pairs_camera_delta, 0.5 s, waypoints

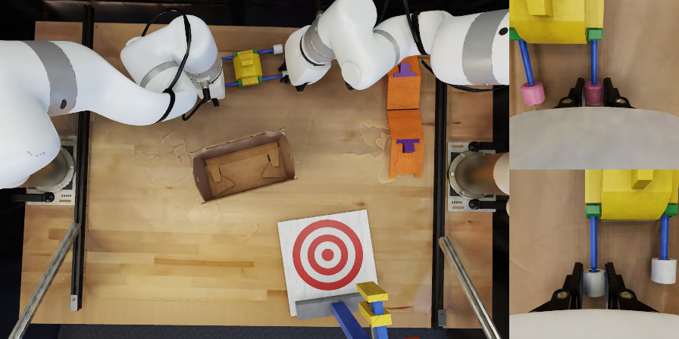R 79 -239 830, -31 7 95, -17 -99 2, 21. L -97 -208 835, 4 2 100, 17 98 -3, 21. Camera 860, 0 -3 -100

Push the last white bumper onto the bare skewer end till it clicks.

R: position x=-11 y=+1 z=+0 grip=-21 | L: position x=+0 y=+0 z=+0 rotation rx=+0.0 ry=+0.1 rz=+0.0 grip=-21
